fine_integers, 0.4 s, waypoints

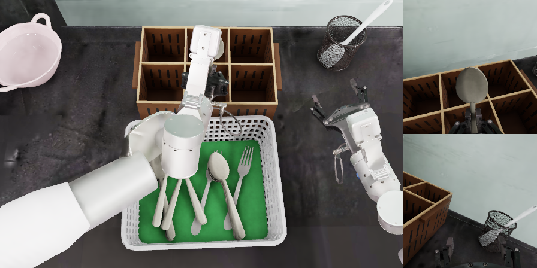R 581 -245 128, 96 27 -10, 28 -90 33, 70. L 621 3 146, 87 -16 -47, -18 -98 0, 8. Camera 152 4 873, 41 2 -91, 2 -100 -1
58091,-24537,12809,21845,6924,20802,7020,62143,336,14552,26106,-2360,15593,811

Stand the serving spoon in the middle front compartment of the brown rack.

58091,-24537,12809,21845,6924,20803,7020,62041,210,13026,26149,-2449,15497,0
